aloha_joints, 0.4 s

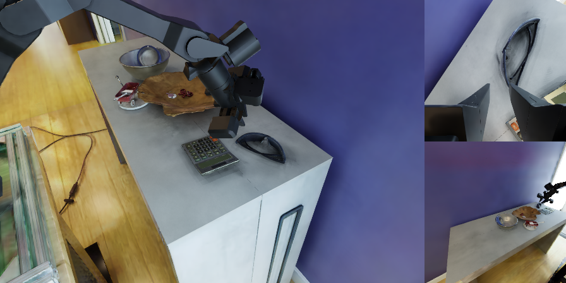R joints -15 136 105 -30 -6 42, 553 -127 85, 49 -3 -87, -72 -58 -38, 24. Camera 212 -535 454, 40 66 -64, 83 -55 -4
[-0.257, 2.377, 1.841, -0.527, -0.099, 0.726, 0.27]

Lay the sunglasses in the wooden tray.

[-0.253, 2.401, 1.883, -0.554, -0.091, 0.697, 0.33]
